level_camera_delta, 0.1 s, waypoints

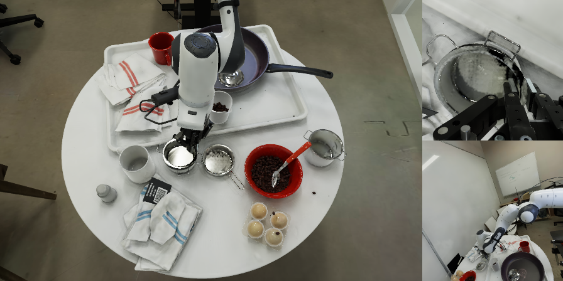R -50 737 356, -10 97 -23, 79 22 57, 11. Camera 769, 1 89 46, 100 -1 0

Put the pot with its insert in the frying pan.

R498499500500500500489
